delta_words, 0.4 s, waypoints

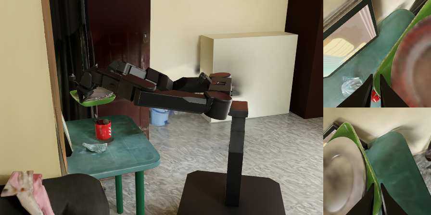R -374 602 1976, -57 70 -43, -7 48 87, 10. L -416 594 1730, -38 91 19, 36 -4 93, 11. Base. Camera 813, 0 34 94, 100 0 0

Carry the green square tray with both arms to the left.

R right 0 tipaway 0 close 10 L close 11 B494513522
